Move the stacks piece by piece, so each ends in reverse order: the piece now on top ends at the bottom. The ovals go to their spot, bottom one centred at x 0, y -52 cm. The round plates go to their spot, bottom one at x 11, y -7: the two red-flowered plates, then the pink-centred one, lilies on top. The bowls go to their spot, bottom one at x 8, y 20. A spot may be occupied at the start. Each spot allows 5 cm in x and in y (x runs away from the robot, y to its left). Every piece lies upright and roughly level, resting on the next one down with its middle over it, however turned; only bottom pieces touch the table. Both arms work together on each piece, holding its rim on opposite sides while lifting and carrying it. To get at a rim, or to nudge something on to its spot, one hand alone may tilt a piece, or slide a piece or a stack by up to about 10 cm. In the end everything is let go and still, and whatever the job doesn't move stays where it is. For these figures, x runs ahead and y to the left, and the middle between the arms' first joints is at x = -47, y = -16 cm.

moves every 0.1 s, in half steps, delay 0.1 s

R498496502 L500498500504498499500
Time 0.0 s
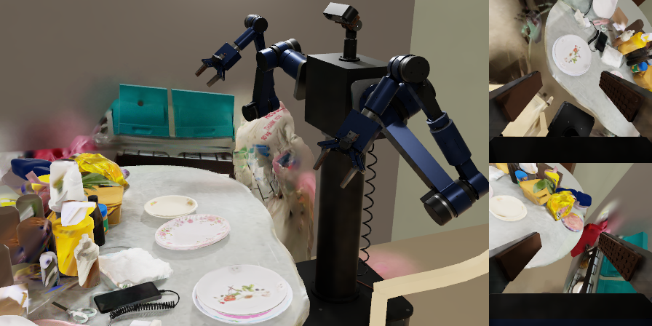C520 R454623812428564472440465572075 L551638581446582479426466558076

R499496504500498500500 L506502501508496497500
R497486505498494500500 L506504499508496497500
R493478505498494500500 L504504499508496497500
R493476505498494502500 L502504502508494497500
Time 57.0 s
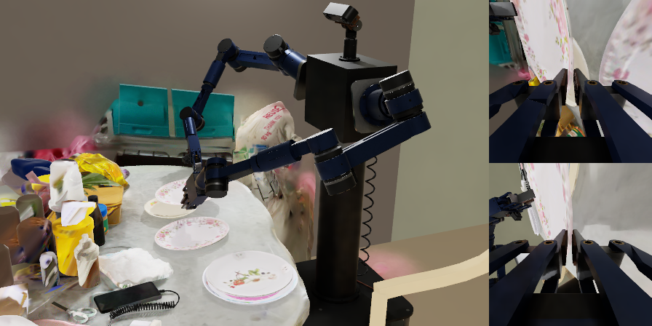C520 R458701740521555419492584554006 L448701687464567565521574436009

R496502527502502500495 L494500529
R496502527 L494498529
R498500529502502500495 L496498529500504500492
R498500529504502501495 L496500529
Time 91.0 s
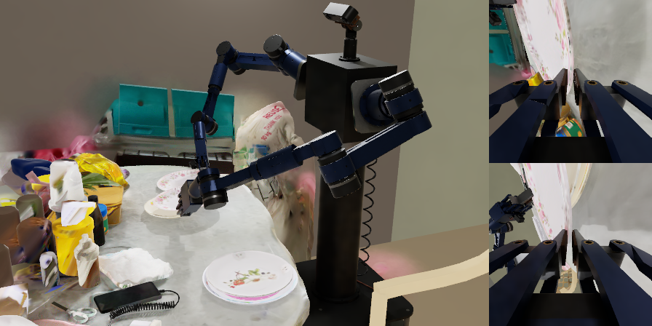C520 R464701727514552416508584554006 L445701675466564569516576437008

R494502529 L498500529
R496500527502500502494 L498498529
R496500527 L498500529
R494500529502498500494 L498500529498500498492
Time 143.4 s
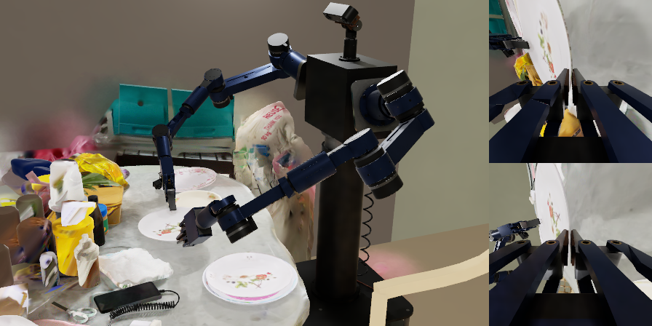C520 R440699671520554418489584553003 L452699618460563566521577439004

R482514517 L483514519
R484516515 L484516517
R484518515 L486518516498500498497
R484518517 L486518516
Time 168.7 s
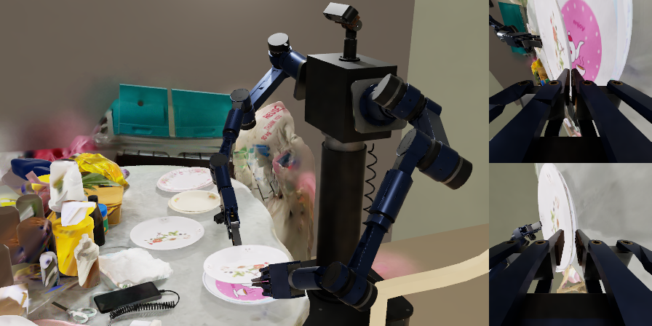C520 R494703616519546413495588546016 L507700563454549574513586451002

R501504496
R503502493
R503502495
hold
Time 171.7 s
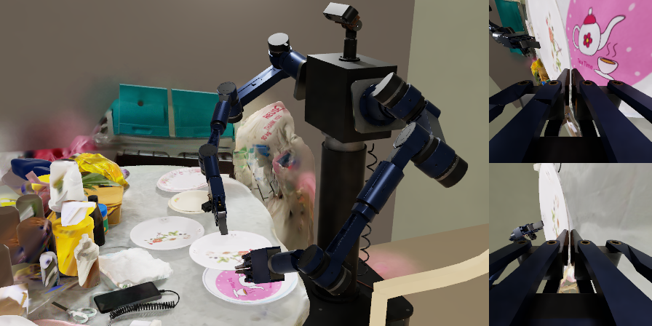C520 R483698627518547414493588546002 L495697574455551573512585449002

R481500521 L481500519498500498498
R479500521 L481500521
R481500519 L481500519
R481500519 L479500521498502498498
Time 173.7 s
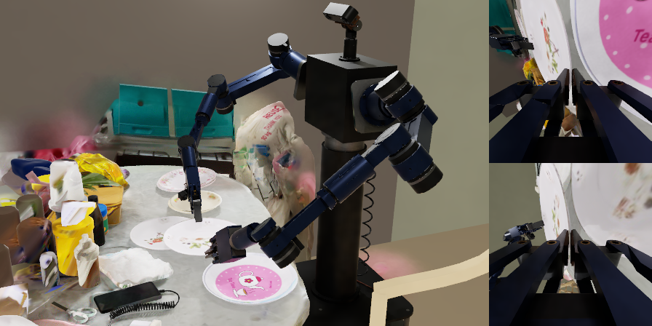C520 R463698648518548414493588547002 L474698595459559570516580442003

R481500521 L479498521
R481500521502500502499 L479500521498500498497
R481500521 L481500519
R481500519 L481498519
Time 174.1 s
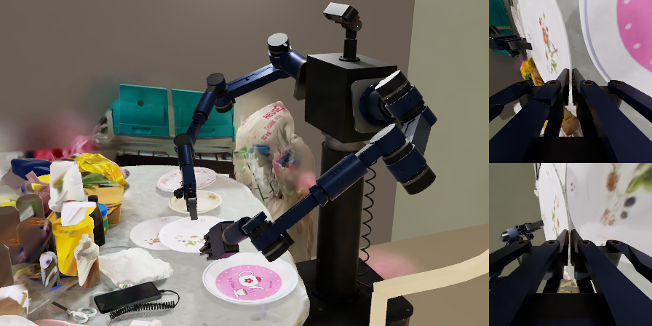C520 R459699653517549414493587548002 L470698600460561569517579440003

R479500519 L479500521498500500497
R479500521 L479500521
R481500521 L481500519498502498497
R481500519 L481500519
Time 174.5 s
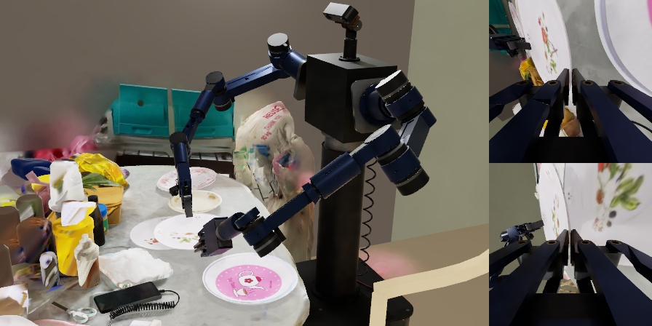C520 R455698656517549414493587548002 L466698603460561568517578440003

R479500519 L479500519
R481500521500502502499 L481500521498500498497
R481502521 L479500521
R481500521 L479498521
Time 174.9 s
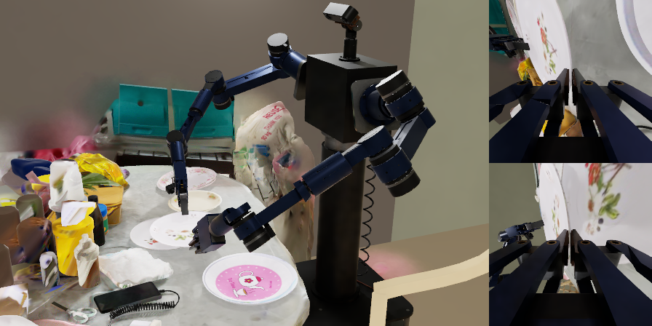C520 R451698660517549414492587548002 L462698607461563567517577438003

R479500519 L481500519
R479500519 L481500519
R481500521 L479500521498500498497
R481500521 L479500521
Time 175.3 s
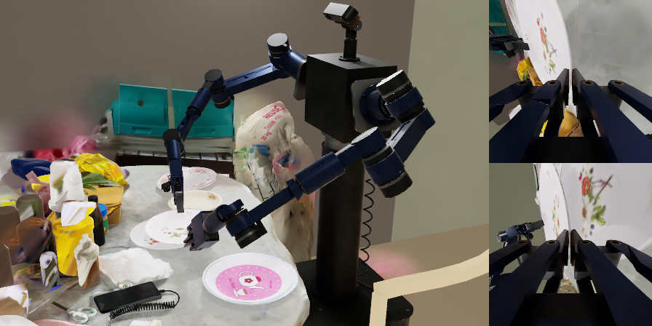C520 R447698665517549414493587548002 L458698611461563567517576438003

R481502521 L479500519
R481502519 L481500519
R479500519 L481500521
R479500519 L479500521
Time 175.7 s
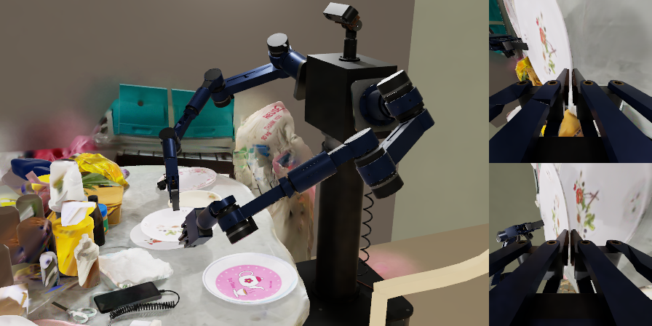C520 R443698669516549414493587548002 L453698616461564567518576437004

R481502521 L479500521
R481502521 L479502519
R481504521502502500499 L481504519
R481506519 L481506519500502500497
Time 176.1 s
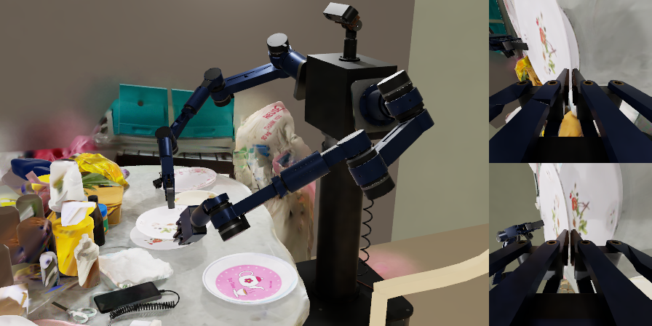C520 R439699673516549414493587549002 L449698620462564567517576437004

R481506519 L481506519
R483510519 L481510519
R484514517 L483514519
R486516514 L484516517
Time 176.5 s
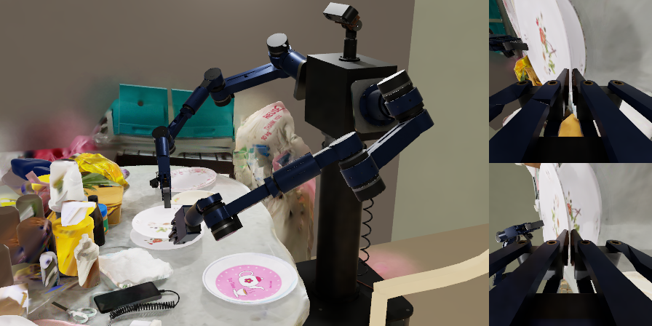C520 R435700677516550415493587549002 L445700624462564567517576437004

R489518510 L492518511
R497520505 L497520507
R500518502 L498518502
R498516502 L498514500
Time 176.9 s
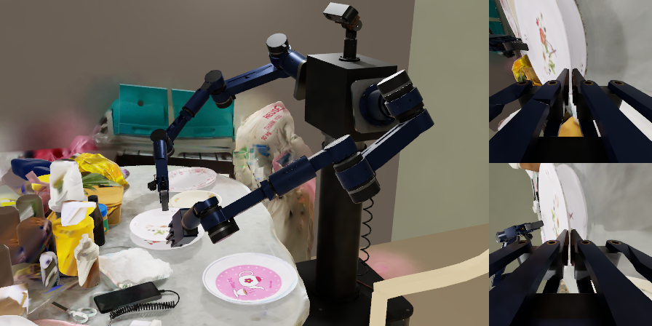C520 R433704679516550415493587549002 L443704626462564567517576437004

R498510500 L498510500
R500508500 L498508502
R500504500498500500514 L498504502500500500514
R500500500500500500512 L500500500500500500510
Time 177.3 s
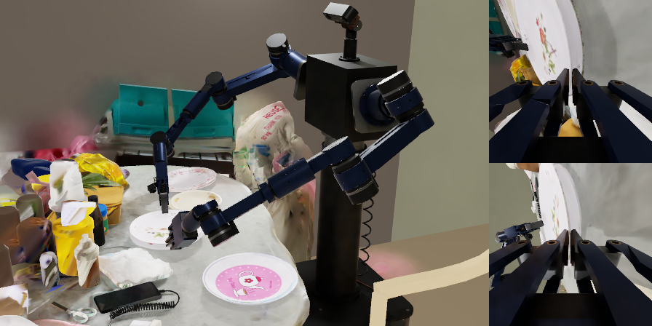C520 R433706679516549414492587549003 L443706626462564567517576437004

R500496500500500500509 L500496498500500500508
R500494500 L500496498
R501496504 L501494496
R499494508 L503494493
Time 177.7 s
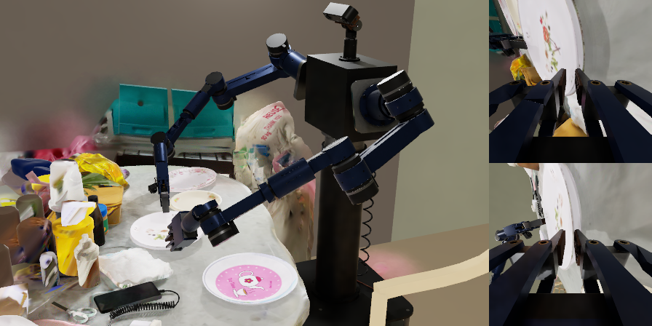C520 R433706680516549415492587549012 L443705626462564567517576437013

R498494510 L503494493
R498494510 L503494493
R495494509 L503494493
R497496509 L503494495
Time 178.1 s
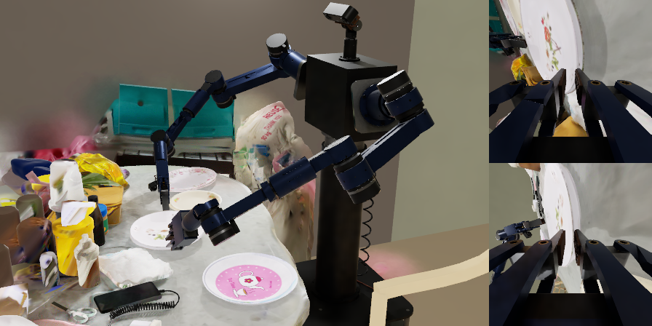C520 R433705682516549415492587549012 L443704624462564567517576437013

R499498504 L501496496
R498492510 L505492491
R495486519 L510484484
R493484521 L509482482
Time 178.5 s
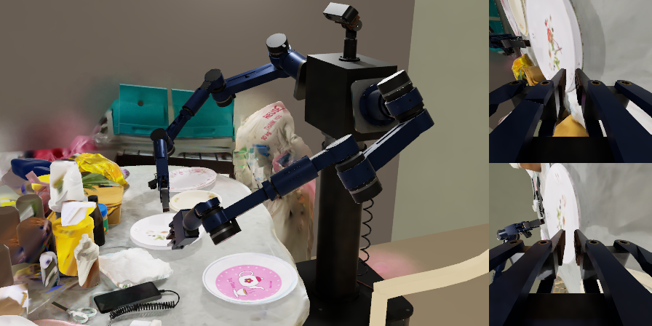C520 R433703684516549414492587549012 L444702623462564567517576437013

R496492511 L502490490
hold
hold
hold
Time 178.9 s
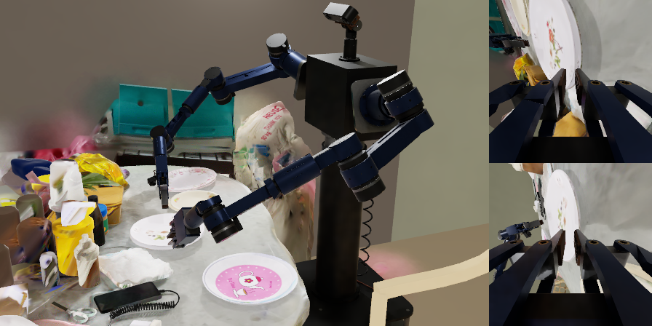C520 R432702686516549414492587549012 L445700621461564567517576437013

hold
R509498493 L509500493500500500506
R516494483 L518500483500500500506
R514494486 L514498484500500500505
R514498486 L514500484
R517500481 L517500479
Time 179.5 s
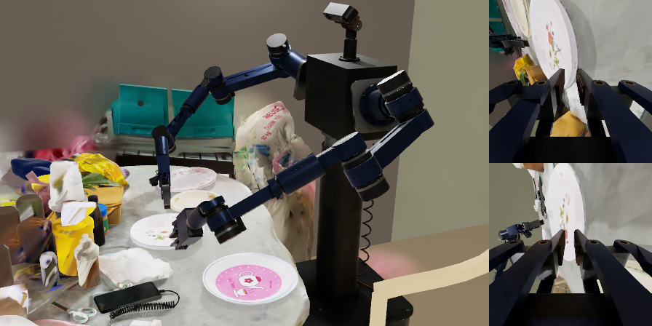C520 R434701683516549414493587549012 L447700619462564567517576437017

R517498479 L519498477
R519498479 L519498479502498502500
R519498479 L519498479
R519498479 L521500479
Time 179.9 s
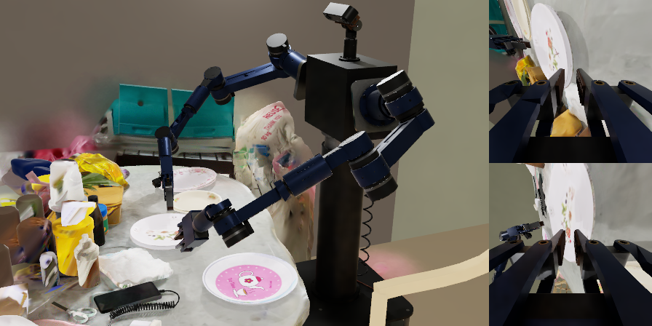C520 R438701679516549414493587549012 L452699615461563567517577438017

R519500479 L519500479
R519500479500498500500 L519500479502500502500
R519500481 L519500477
R519500479 L519500477
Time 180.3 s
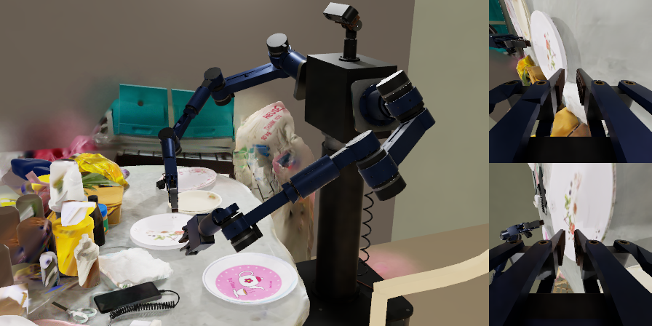C520 R442701674516549415492587549012 L456700610460562568517577439017

R519500479 L519498479
R521500479 L519500479502498502500
R519500479498498500500 L519500479
R519500479 L521500479
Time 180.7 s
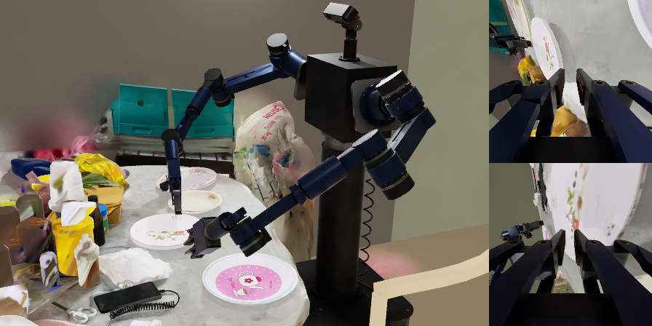C520 R446701671517549414492587548012 L460699606460561568516578440017

R519500481 L519498479
R519498481500500498505 L519500479502500502500
R519500479500498498505 L519500477
R519500479 L519500477
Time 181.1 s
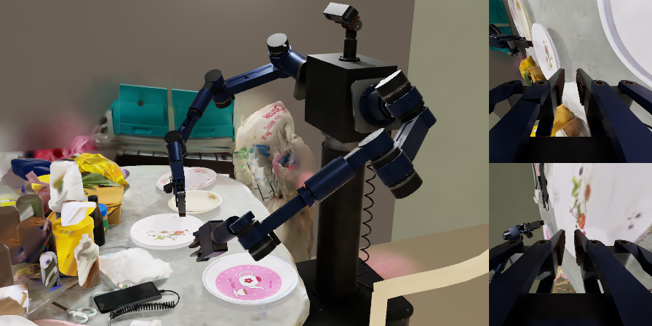C520 R449701666517548414492587548014 L464699602459560569516579441017

R519500479 L519498479
R519500479 L519500479502500500500
R519500479 L519500479
R519500479 L519500479
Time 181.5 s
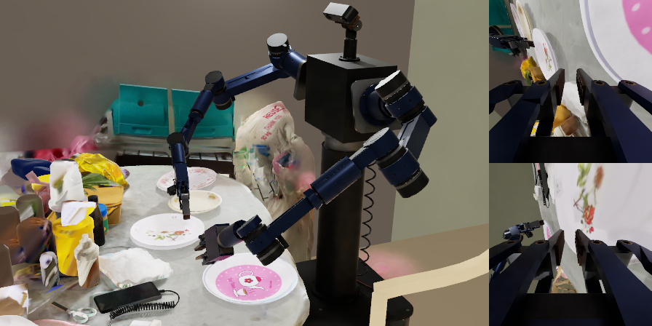C520 R453701662518548414492587548016 L468699597459559569516579441017

R519500479 L519498479502498502500
R519498479 L519498477
R521500481 L519500479
R519500481 L519500479
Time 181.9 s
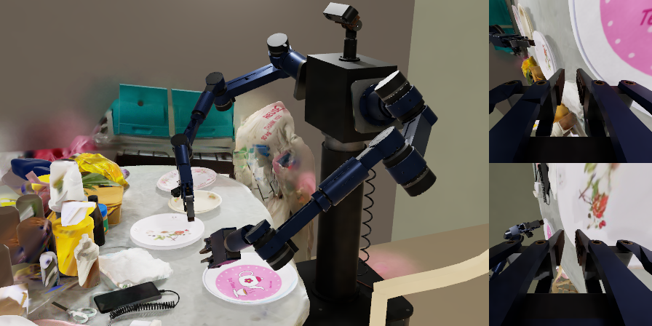C520 R457701658518548414492587548016 L472699593458558570516580442017

R519500479 L519500479
R519498479 L519500477
R519500479498498500500 L519500479502500502500
R519500479 L519500479
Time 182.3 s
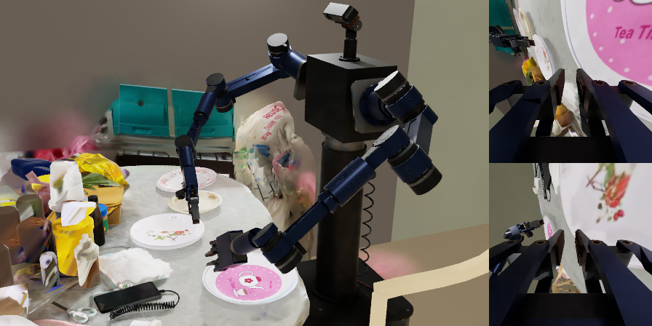C520 R461700653518548414491588547016 L476698588458557570515581443017

R519500479 L519500479
R521500479 L519498477
R519500479 L519498477502500502500
R519500479 L519500479
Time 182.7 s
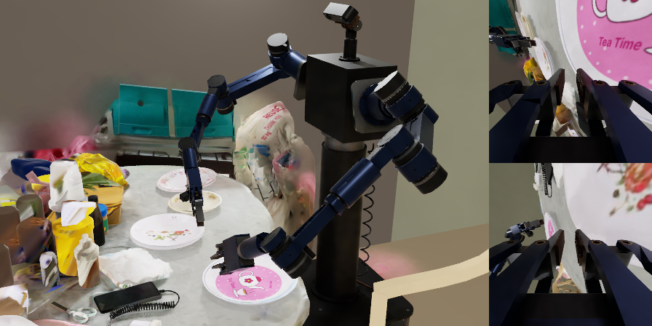C520 R465701649519548414491588547016 L480698585458557571515581444017

R519500479 L519502479
R519498481 L519500479
R519500481 L519500479502498500500
R519500479 L519500479
